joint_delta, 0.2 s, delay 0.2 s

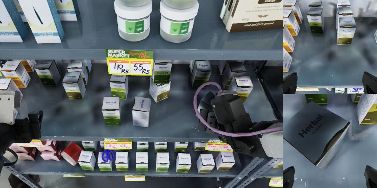R joints 30 80 27 5 26 25, 314 -212 75, 74 -8 -66, -9 -100 1, 86. L joints 27 30 22 -22 23 13, 244 359 180, 88 1 -47, 1 -100 0, 77. Camera -82 34 672, 63 1 -77, 1 -100 0

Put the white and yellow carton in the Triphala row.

R343447467511218229501 L500500500500500500501
